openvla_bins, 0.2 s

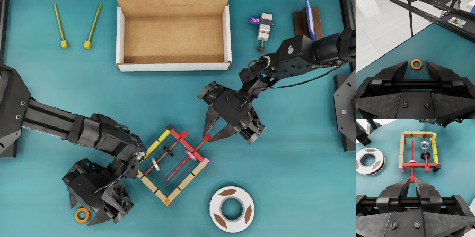R 71 37 730, -53 67 52, -71 -68 15, 11. L -211 208 717, -59 72 36, -73 -67 14, 49. Camera 766, 0 -21 -98

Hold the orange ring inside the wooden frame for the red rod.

128 128 128 128 128 128 0 127 130 131 128 128 128 200
